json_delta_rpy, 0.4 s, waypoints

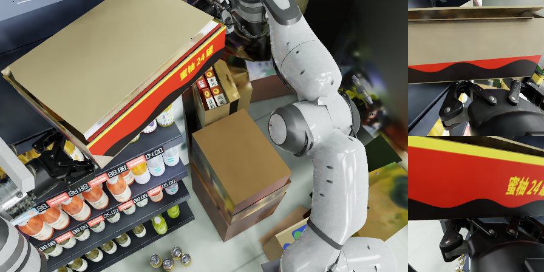R 645 -37 15, -42 90 -12, 91 42 3, 89. L 397 188 14, 50 -86 -14, -87 -50 -1, 89. Camera -12 47 660, 47 -14 -87, -29 -96 0

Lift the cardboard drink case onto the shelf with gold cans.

{"right": {"position": {"x": 12.6, "y": 0.6, "z": 4.8}, "rotation": {"roll": 0.4, "pitch": -0.6, "yaw": -2.1}}, "left": {"position": {"x": 9.1, "y": 8.2, "z": 5.1}, "rotation": {"roll": 0.1, "pitch": -0.1, "yaw": 1.6}}}
